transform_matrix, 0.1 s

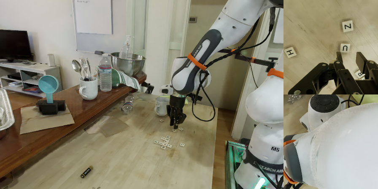R 355 -150 39, 1 2 -100, -74 67 1, 32. Camera 223 634 518, 35 -86 -38, -92 -39 5
matrix: -0.668 -0.744 0.006 0.355 -0.744 0.668 0.024 -0.150 -0.021 0.012 -1.000 0.039; gripper: 0.032

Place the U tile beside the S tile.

matrix: -0.695 -0.719 0.000 0.355 -0.719 0.695 -0.005 -0.155 0.003 -0.003 -1.000 0.028; gripper: 0.031
